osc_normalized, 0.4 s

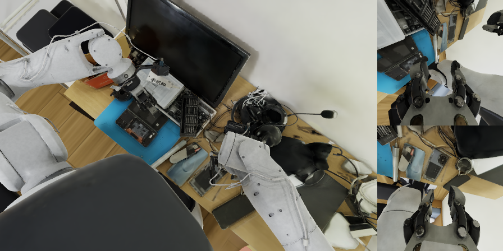R 324 -59 176, -4 -5 -100, 51 -86 2, 35. L 269 239 175, 3 -70 -72, -2 -72 70, 52. Camera 203 -11 1010, 14 16 -98, 75 -66 0

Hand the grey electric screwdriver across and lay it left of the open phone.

[-0.154, 0.197, -0.086, -0.040, 0.098, -0.048, 0.44, -0.021, -0.006, -0.019, -0.009, 0.020, -0.010, 0.16]
